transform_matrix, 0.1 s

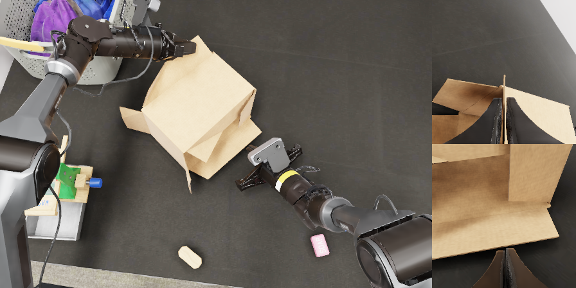R 395 -59 32, 64 53 -56, 63 -78 -2, 0. L 560 102 177, 38 -78 -50, -53 -63 57, 3. Camera 85 -12 854, 36 4 -93, 12 -99 0
right matrix: 0.445 0.627 0.639 0.395 0.335 -0.778 0.531 -0.059 0.830 -0.022 -0.557 0.032; gripper: 0.000
left matrix: 0.761 -0.529 0.376 0.560 -0.051 -0.626 -0.779 0.102 0.647 0.573 -0.503 0.177; gripper: 0.003

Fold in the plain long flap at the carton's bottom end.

right matrix: 0.364 0.623 0.693 0.382 0.274 -0.782 0.559 -0.059 0.890 -0.014 -0.456 0.047; gripper: 0.001
left matrix: 0.760 -0.530 0.376 0.560 -0.051 -0.625 -0.779 0.102 0.648 0.573 -0.503 0.177; gripper: 0.000
